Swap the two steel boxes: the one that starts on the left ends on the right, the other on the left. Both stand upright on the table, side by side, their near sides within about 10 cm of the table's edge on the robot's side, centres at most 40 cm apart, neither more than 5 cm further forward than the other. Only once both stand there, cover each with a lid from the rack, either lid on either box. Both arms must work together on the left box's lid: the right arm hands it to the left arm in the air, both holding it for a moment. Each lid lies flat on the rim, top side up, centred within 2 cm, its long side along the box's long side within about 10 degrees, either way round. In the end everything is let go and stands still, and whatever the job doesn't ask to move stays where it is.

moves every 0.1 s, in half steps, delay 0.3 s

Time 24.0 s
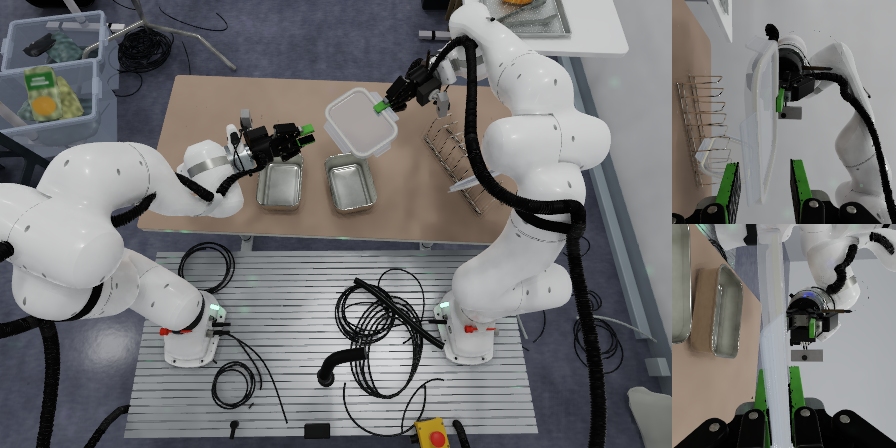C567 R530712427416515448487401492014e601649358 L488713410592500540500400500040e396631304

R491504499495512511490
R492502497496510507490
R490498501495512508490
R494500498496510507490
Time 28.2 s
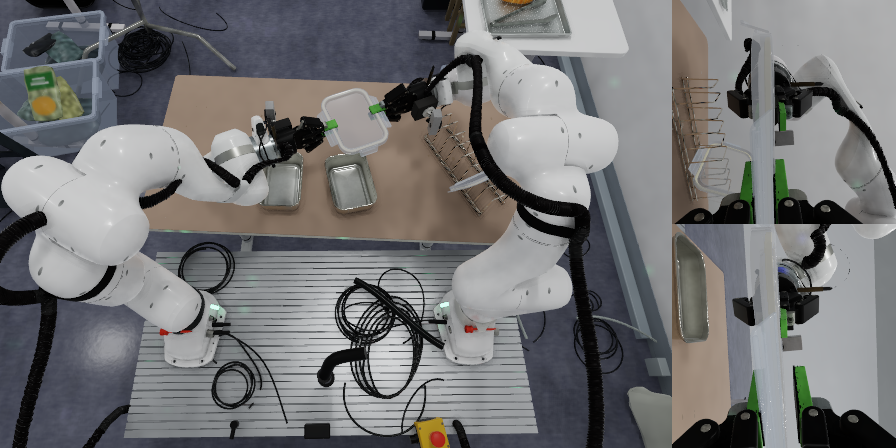C567 R527713427408500460500400500031e602648356 L503714417592500538500400500014e404632314

R555494485523482486500 L446520480500512504490
R554494475527480484500 L439522477500514504490
R551492469530480484500 L435524475498514503490
R550492471530480484500 L437524476497514505490
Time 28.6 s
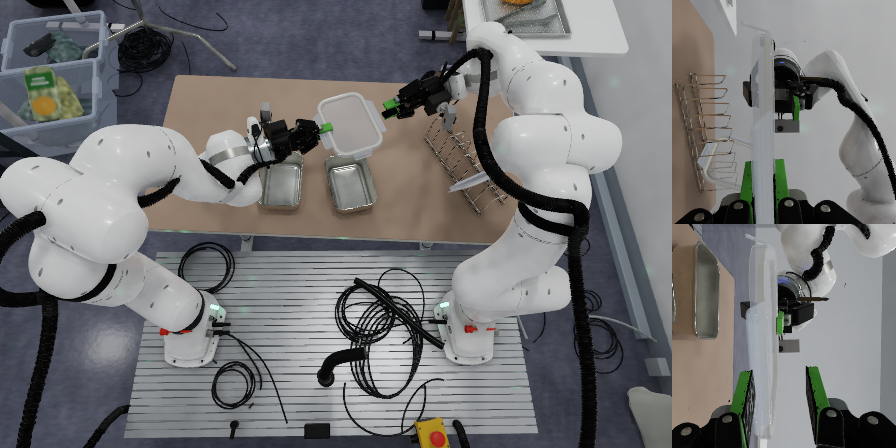C567 R538712427412508454496401489040e604647356 L497717416594503535503400500014e402631314

R553494473530480484500 L438524474498514506490
R553494473530480484500 L438522474500516504490
R552494472527480484500 L436524473498514503490
R552494472527480484500 L440526475497514505490
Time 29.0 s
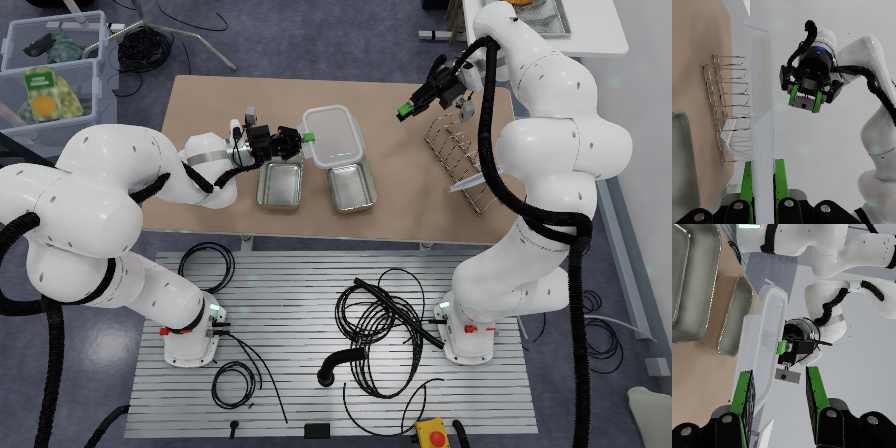C567 R548710421422529445489407466040e605644351 L484724411596508525508400501014e399631314

R551494473530480484500 L440526475498514506490
R553494473530480484500 L440526475500516504490
R552494472530480484500 L437528476498514503490
R552496472529480485500 L439528477500514504490
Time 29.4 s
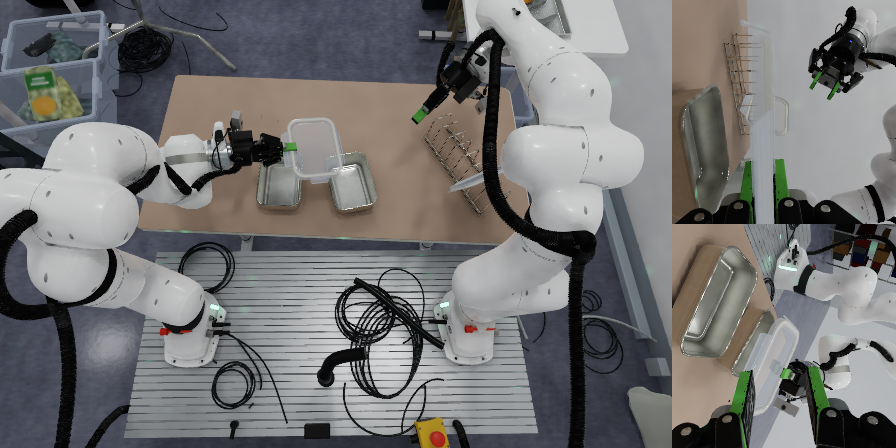C567 R558707416435549442487418445040e604639343 L472729406598512516512401501014e397632316

R552496472530480484500 L439526477498514506490
R552496472530480484500 L440524475498516506490
R552498472530480484500 L448520478498512503490
R553502473529480485500 L456518483499510502490
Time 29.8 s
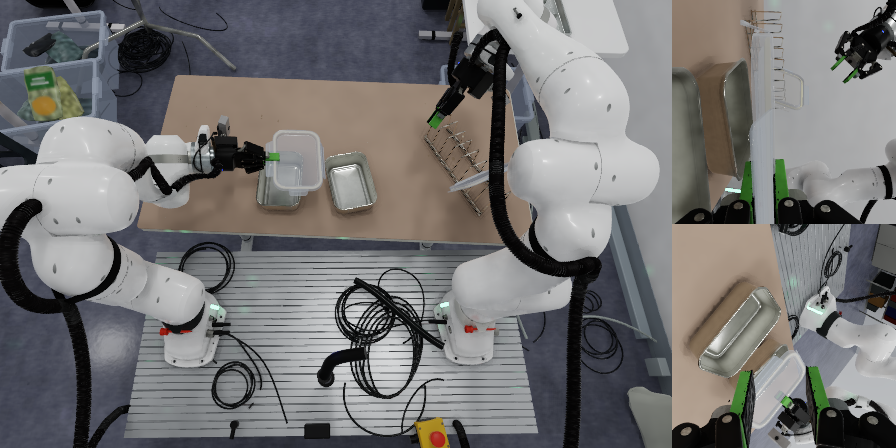C567 R568705410450568446489433427040e604635332 L459736402598517506517401500014e396632320

R553508473531480485500 L476510489499506502490
R555512471531480485500 L489502495
R554514468530480484500 L498496496
R555514471530480484500 L499496494
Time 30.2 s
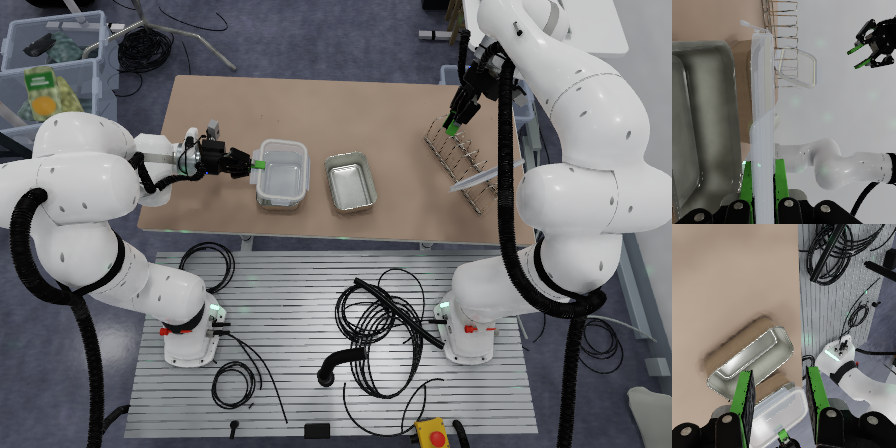C567 R578704404466583456495452412040e603631317 L450740399598519499519402500014e395633323

R553514473531480485500 L499496494
R553514470531480485500 L499496494
R553512470531480485500 L499496494
R553512473530480484500
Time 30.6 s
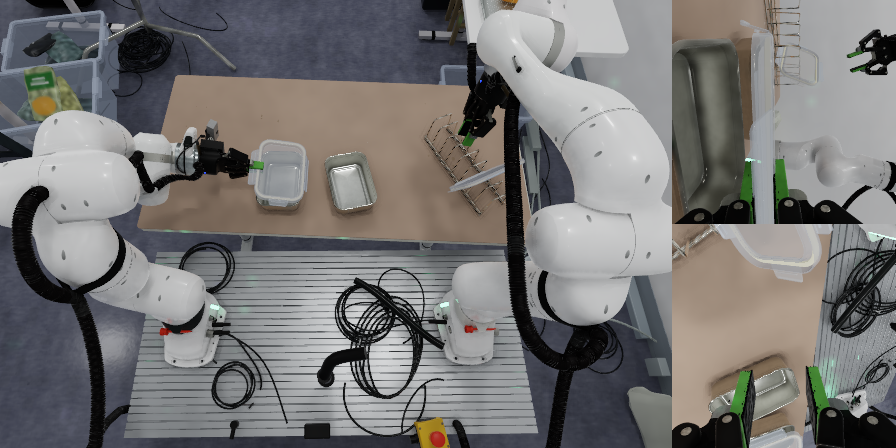C567 R587705399480593470504470405040e603631301 L450740399598519499519402500014e394633323

R553512473530480484500
R553512473531480485500
R553512473530480486500
R550512475526482489500
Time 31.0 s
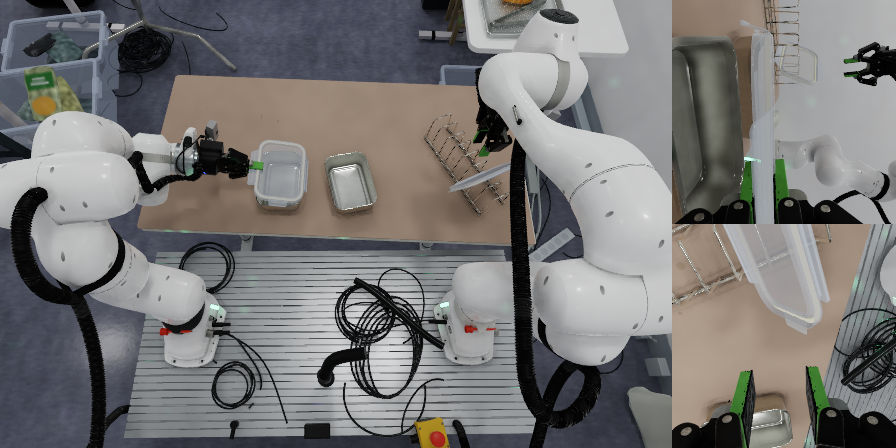C567 R597707394494599489518490402040e603634281 L450740398598519499519402500014e394633323

R534510484518488490500
R528508487514490493500
R526504489514490493500
R526504489513492494500
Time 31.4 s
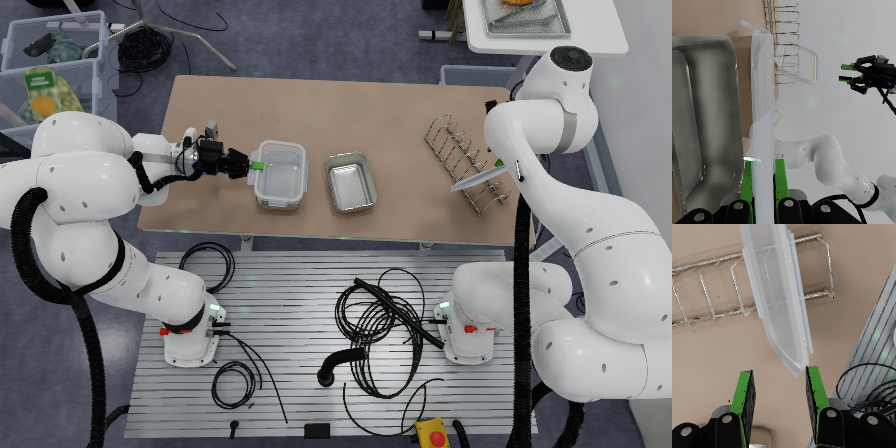C567 R606708388504599511532509406040e604644261 L450740398598519499519402500014e394633323

R522506488510494495500
R519506493508496495500
R514504497507498497500
R512502496507496497500
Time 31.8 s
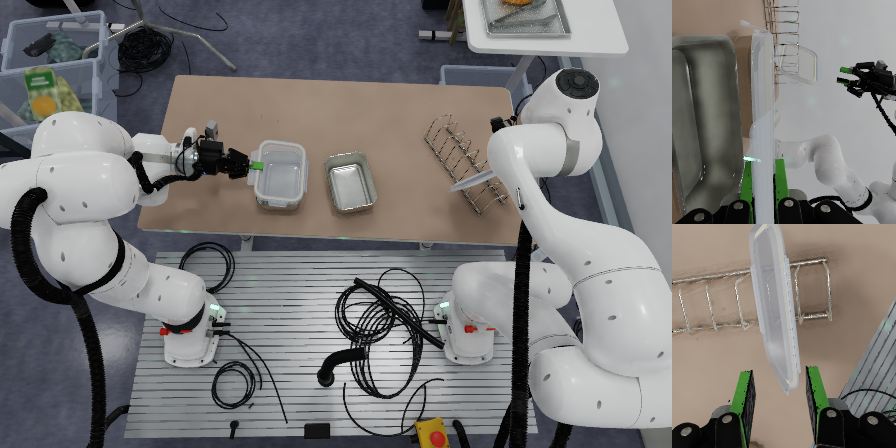C567 R610709386508598519538515409040e604650253 L450740398598519499519402500014e394633323

R515502495507494497500
R520504491508496495500
R516504494507498497500
R508504498
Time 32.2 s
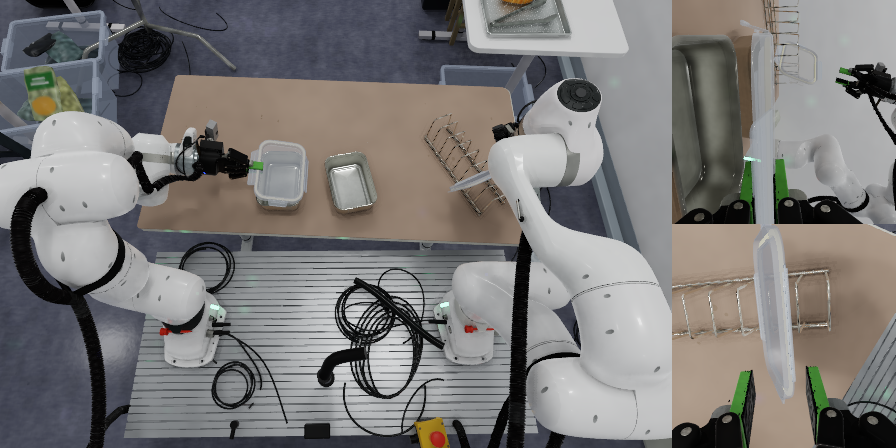C567 R612709385509597523541518411040e604653250 L450740398598519499519402500014e394633323

R504502500
R504502500
R504502500
R504502500
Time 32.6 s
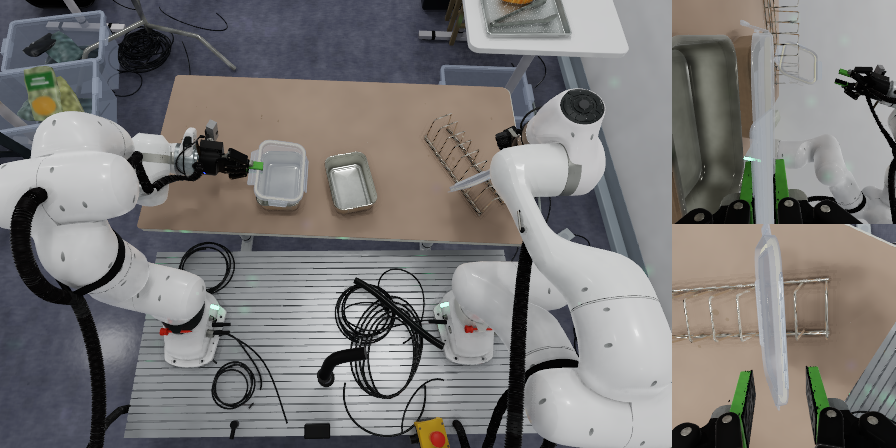C567 R613709384510596527543520412040e604656246 L450740398598519499519402500014e394633323

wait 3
R504512505498498506500 L499508502
R506524509495496511500 L499516502
R510544518493496522500 L500528504
R508556524491494528500 L500532507
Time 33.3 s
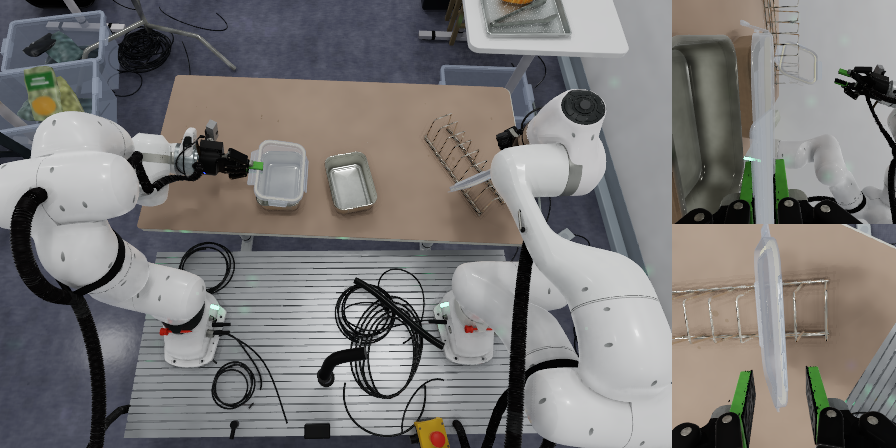C567 R614710384509596527543520412040e604655247 L450740398598519499519402500014e394633323

R503564525495494523500 L498528506
R496562524499496513500 L498522503
R490552520 L493512503
R492546516 L490508505
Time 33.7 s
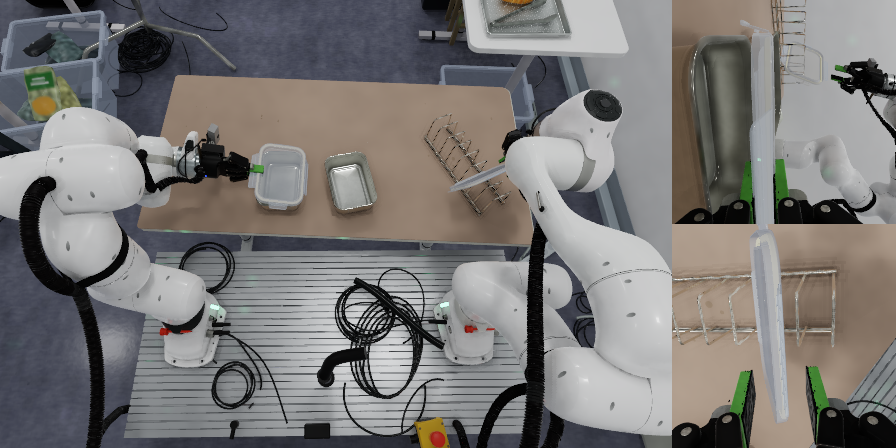C567 R617721389492597521543522412040e607649254 L450746398598520499520402500014e395635328

R487522520499500502460 L491504503
R484506525499500502460 L493502500
R485492526500500500463 L490500501501500498514
R486492522500500500472 L486500500501500498507
